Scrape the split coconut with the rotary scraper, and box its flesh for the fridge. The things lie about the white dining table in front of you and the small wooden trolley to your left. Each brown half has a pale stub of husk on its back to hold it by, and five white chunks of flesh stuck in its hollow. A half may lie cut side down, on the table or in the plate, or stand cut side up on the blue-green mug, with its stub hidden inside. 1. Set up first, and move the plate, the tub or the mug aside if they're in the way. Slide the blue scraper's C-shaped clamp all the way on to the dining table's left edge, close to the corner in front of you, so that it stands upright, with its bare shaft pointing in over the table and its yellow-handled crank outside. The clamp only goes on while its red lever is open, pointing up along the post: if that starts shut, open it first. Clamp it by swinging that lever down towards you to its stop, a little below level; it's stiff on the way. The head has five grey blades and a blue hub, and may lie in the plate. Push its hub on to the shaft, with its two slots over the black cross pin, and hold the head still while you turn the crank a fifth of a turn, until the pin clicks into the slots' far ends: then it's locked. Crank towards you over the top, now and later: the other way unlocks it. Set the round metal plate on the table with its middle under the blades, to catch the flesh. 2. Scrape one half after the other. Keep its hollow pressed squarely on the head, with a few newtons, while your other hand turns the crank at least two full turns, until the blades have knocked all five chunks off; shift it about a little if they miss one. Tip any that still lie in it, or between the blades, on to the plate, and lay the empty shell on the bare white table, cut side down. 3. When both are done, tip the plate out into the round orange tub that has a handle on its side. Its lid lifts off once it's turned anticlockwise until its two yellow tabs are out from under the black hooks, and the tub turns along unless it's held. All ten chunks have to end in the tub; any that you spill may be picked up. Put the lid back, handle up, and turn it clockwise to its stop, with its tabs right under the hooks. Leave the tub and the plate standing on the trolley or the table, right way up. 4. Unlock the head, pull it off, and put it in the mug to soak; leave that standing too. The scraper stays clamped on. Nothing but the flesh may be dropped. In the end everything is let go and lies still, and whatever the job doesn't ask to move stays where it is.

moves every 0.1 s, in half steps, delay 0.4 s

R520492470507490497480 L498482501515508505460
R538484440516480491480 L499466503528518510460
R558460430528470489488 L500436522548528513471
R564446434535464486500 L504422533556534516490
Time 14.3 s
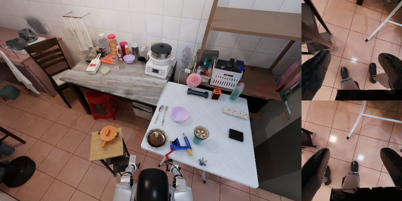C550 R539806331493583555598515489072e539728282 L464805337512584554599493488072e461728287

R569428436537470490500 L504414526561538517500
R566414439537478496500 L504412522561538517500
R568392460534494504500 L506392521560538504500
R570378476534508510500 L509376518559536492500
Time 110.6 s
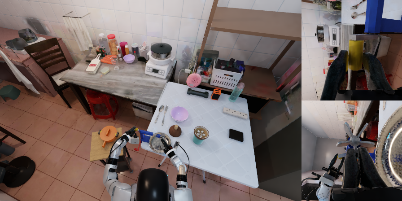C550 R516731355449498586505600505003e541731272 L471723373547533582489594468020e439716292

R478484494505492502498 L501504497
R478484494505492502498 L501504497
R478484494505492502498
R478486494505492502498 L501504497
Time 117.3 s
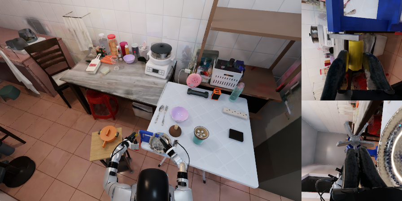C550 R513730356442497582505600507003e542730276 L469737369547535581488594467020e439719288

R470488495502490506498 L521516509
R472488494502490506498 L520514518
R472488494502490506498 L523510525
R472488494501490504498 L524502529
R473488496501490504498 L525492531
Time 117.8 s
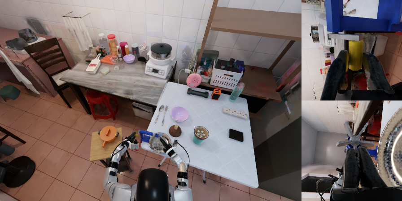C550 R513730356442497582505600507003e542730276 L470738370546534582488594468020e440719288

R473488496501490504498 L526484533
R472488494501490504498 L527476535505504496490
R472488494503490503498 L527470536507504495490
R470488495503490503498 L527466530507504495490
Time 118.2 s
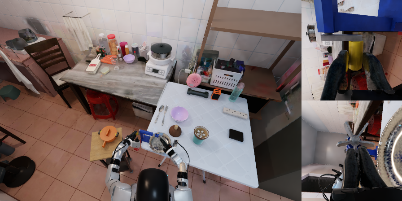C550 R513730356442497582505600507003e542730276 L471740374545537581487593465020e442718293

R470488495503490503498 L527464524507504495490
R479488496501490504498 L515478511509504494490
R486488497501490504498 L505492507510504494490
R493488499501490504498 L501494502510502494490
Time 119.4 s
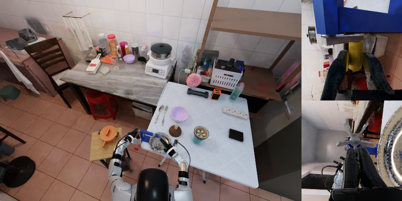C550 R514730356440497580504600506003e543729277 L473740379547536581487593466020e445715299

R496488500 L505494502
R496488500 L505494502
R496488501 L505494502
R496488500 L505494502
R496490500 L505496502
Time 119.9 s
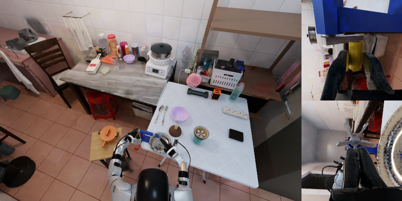C550 R514730356439497579504600506003e543729277 L473740379547536581487593467020e445715299

R496488501 L503496503
R498494501503500501522 L503498501499500498527
R500500500500500500522 L500500500500500500527
R524500484499504498515 L484490483500498500522
R549500467497508497500 L458476469502492499505
R572496471492512475500 L459458456493492488500
R581492487490516454500 L463444455484494476500
R579492514489518440500 L472440457476494467500
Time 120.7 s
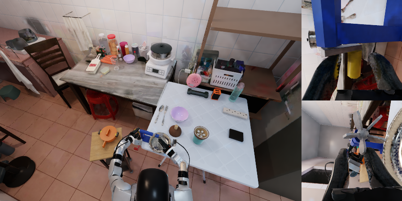C550 R511729354435494576501600509022e543729276 L476741377551536578486593466043e445716298

R570494530487520436500e523486532 L477444459472496462500
R566498542486520432500e519482548 L485448463469498459500
R569500544486522432500 L484452465467498459500
R573512544485522429500 L487456467465498460500
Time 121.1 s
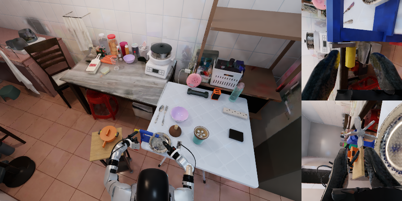C550 R519727349436507577518598506023e548729273 L473736367556539574491591459046e440718290

R572514547485524431500 L489458466462498459500
R568520551485522431500 L491460467462498459500
R568526552483524431500 L492460469460500460500
R569530554485524431500 L493462471460500460500
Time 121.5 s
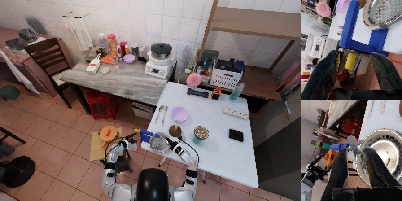C550 R527725355451536579559580500023e552725281 L475727358569537562509581442046e437718286

R570534556485524431500 L494464470458500461500
R572532555488524432500 L495468472459500462500
R571532554489524434500 L496468474462500464500
R568526546492524441500 L494474479466500468500
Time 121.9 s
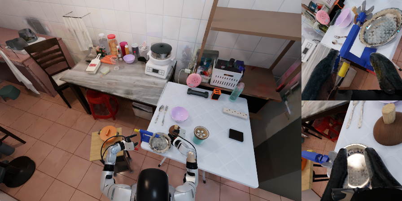C550 R532726362470554579584554495023e555719290 L477721352579532552521566428046e436719284

R562518542495522448500 L493480483468500474500
R547508526499518470500 L491490493476498484500
R536500516503516486500 L487500499484494493500
R530492510505514496500 L484504504490494497500
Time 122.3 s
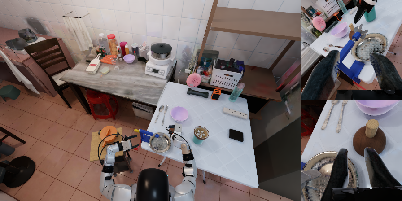C550 R539732372501566575598513487023e554712299 L479713345588522542530544415046e436719283

R528490510506514498500 L485506506491492499500
R527490509506514498500 L483506507491492499500
R527486509506512500500 L483506507491492499500
R525484509506512500500 L483506507491492499500
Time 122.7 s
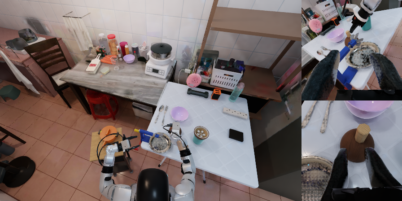C550 R542735374511567573599500485023e552709302 L480711344590519539530536412046e436719283

R527484509506512500500 L483508507491492499500
R528486510506514500500 L483508507491492499500
R528484510506514500500 L483506507492494501500
R528484510506514500500 L483506507492494501500
R526484511508512499500 L483508507491494499500
R528484510508512499500 L484508509491492499500
R528484510508512499500 L484508509491492499500
R527484509506514500500 L484506509491492499500
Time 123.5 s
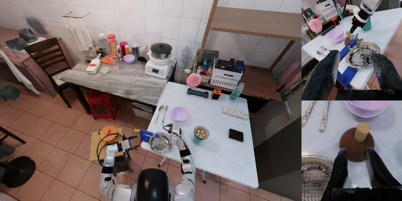C550 R542735374512568573599499485023e552709302 L480711344590519539530536412046e435719283

R530486510506514498500 L485506506491492499500
R530486510506514498500 L485506506491492499500
R527486509506512500500 L485506506491492499500
R527484509506512500500 L484508509491492499500
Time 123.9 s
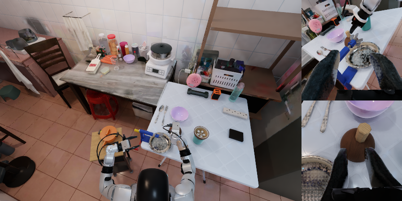C550 R542735374511568573599500485023e552709302 L480711344590519539530536412046e435719283

R527484509506512500500 L484508509491492499500
R527484509506514500500 L483508507491492499500
R528484510508514499500 L483508507491492499500
R528484510508514499500 L484508509491492499500
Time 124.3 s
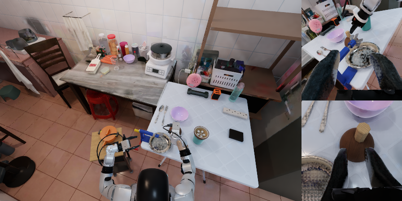C550 R542735374511568573599500485023e552709302 L480711343590519539530536412046e435719283

R528484510508512499500 L484506509492492501500
R527486509506512500500 L484506509492492501500
R527486509506512500500 L484506509491494499500
R527486509506514498500 L484506509491494499500
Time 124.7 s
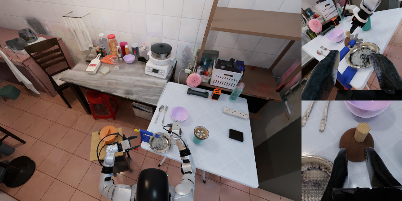C550 R542735374512568573599499485023e552709302 L480711343590519539530536412046e435719283

R527486509506514500500 L483508507492494501500
R527486509506512500500 L485508506492492501500
R527486509506512500500 L485508506492492501500
R527486509506512500500 L483508507491492499500
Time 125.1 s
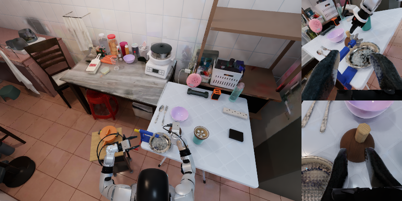C550 R542735374511567573599500485023e552709302 L480711344590519539530536412046e435719283

R529486508506514498500 L483508507491492499500
R529486508506514498500 L483508507491492499500
R536486516506506498527 L483508507491492499500
R544486523506498500527 L483508507491492499500
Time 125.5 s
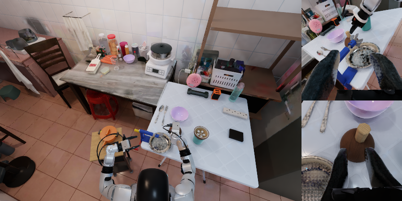C550 R542735374511567573599500485023e552709302 L480711344590519539530536412046e435718283

R553486531506492498516 L483508507491492499500
R554488532506492498500 L488506507494494500500
R542500541506496498500 L491504506
R536512546506502498500 L494504502
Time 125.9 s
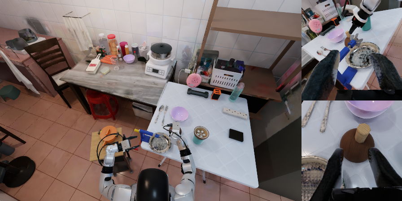C550 R542735375510568573599500487041e552708302 L479711344590519539531536412046e435718283

R533522551507508497500 L494502502
R533526549507508495500 L496502501
R534514536509510494500 L496502501
R538502519506512493500 L496502501
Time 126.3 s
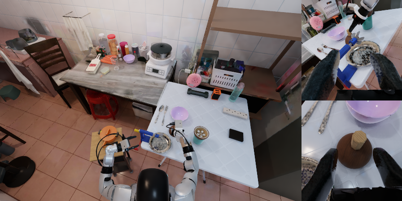C550 R546737380501569573600501498050e553702305 L478712344589520541533533412046e435718282

R532490511509510494500 L496502501
R523486510507508495500 L496502501
R522482513509506494500
R524482512509508494500
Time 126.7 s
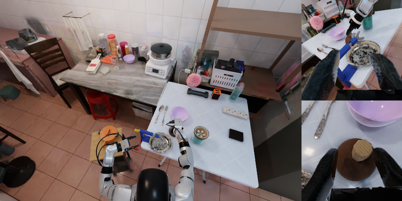C550 R546741385501569573600502498050e548699309 L478712344589520541533533412046e435718282

R522482513509508494500
R520480513509508496500
R522482513507508497500
R522482513509508496500
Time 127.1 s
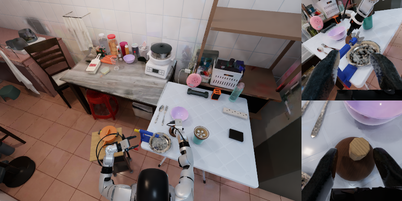C550 R547742384501569572600501497050e548699309 L478712344589520541533533412046e435718282

R522482513509508496500
R520480513509508496500
R523482510507508495500
R523482510507508495500
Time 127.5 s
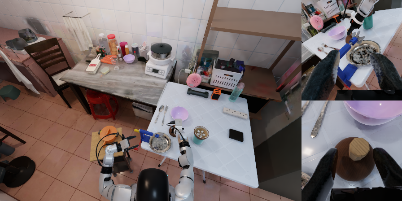C550 R547742385501569572600501497050e548699309 L478712344589520541533533412046e435718282

R522482511509508494500
R522480513509508496500
R522480513509508496500
R526482511507508497500
